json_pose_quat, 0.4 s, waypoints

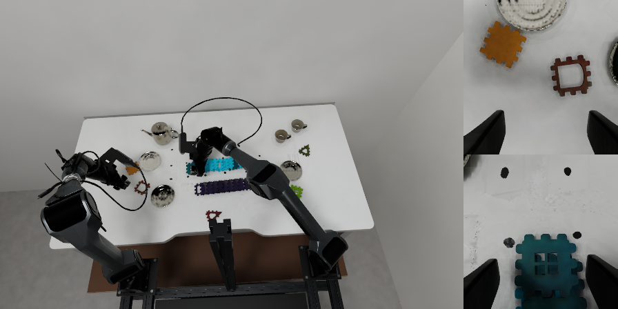R 398 126 34, -2 47 -88, 100 3 0, 68. L 324 385 104, 24 -18 -95, -62 -79 -1, 67. Camera -161 -19 1024, 52 -1 -86, -7 -100 -2
{"right": {"position": [0.398, 0.126, 0.034], "rotation": [0.174, -0.674, -0.698, -0.167], "gripper": 0.068}, "left": {"position": [0.324, 0.385, 0.104], "rotation": [0.045, 0.934, -0.322, 0.145], "gripper": 0.067}}

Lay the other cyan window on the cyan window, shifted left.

{"right": {"position": [0.391, -0.017, 0.086], "rotation": [0.133, -0.741, -0.640, -0.155], "gripper": 0.067}}
